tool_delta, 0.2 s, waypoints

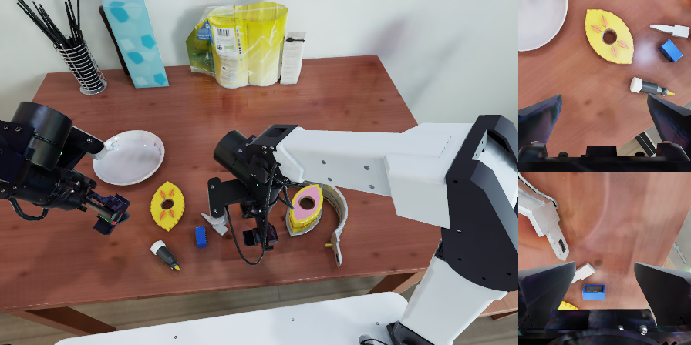R -17 546 274, -17 98 2, 20 6 -98, 63. L -274 459 266, 13 94 30, 87 3 -48, 85. Camera 623, 0 80 60, 100 0 0

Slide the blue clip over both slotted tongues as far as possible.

R470493514502503502499 L486481483497501502501
